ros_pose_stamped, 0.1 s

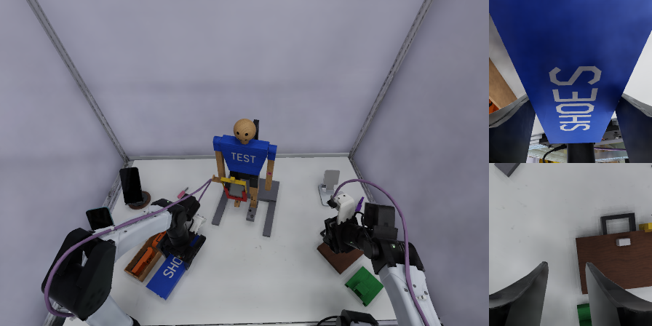R 242 -291 169, 66 30 -69, 42 -91 0, 40. L 226 204 48, -2 2 -100, -46 -89 -1, 76. Camera -79 -18 836, 69 -1 -72, -2 -100 0
right_pose: {position: {x: 0.2423, y: -0.2913, z: 0.1691}, orientation: {x: -0.898, y: -0.198, z: -0.385, w: 0.083}}
right_gripper: {position: 0.0397}
left_pose: {position: {x: 0.2257, y: 0.2042, z: 0.0480}, orientation: {x: -0.972, y: 0.235, z: 0.012, w: 0.006}}
left_gripper: {position: 0.0757}

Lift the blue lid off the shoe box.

right_pose: {position: {x: 0.2534, y: -0.2773, z: 0.2056}, orientation: {x: -0.872, y: -0.171, z: -0.449, w: 0.091}}
right_gripper: {position: 0.0403}
left_pose: {position: {x: 0.2269, y: 0.2014, z: 0.0299}, orientation: {x: -0.976, y: 0.217, z: -0.002, w: 0.000}}
left_gripper: {position: 0.0707}
